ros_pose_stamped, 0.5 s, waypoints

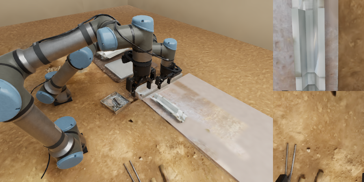R 371 -409 429, 0 0 -100, 98 19 0, 87. L 649 -228 237, 0 0 -100, -98 -20 0, 87. Camera 93 -893 909, 35 68 -65, 89 -46 1
right_pose: {position: {x: 0.3710, y: -0.4089, z: 0.4295}, orientation: {x: 0.635, y: 0.772, z: 0.001, w: 0.002}}
right_gripper: {position: 0.0871}
left_pose: {position: {x: 0.6488, y: -0.2278, z: 0.2372}, orientation: {x: -0.773, y: 0.634, z: -0.001, w: 0.001}}
left_gripper: {position: 0.0871}

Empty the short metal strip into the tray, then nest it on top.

finished: true
